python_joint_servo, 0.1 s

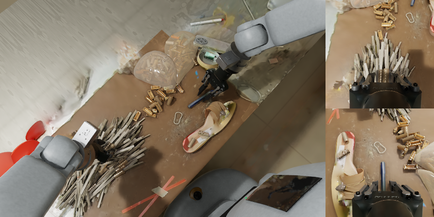R joints 20 41 -109 91 48 -2 -25, 387 -182 15, 3 50 -87, 100 -6 0, 27. L joints -41 -48 124 -99 -74 15 18, 432 181 84, 8 -33 -94, -96 -26 1, 39. Camera 187 157 1018, 24 -19 -95, -62 -78 0
right.servo_j([0.344, 0.722, -1.894, 1.595, 0.841, -0.032, -0.434])
right.gripper.move(0.027)
left.servo_j([-0.708, -0.845, 2.167, -1.729, -1.285, 0.260, 0.316])
left.gripper.move(0.039)

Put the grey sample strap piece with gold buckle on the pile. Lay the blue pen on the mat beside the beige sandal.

right.servo_j([0.344, 0.725, -1.894, 1.590, 0.844, -0.031, -0.437])
right.gripper.move(0.028)
left.servo_j([-0.708, -0.845, 2.166, -1.728, -1.285, 0.261, 0.316])
left.gripper.move(0.040)
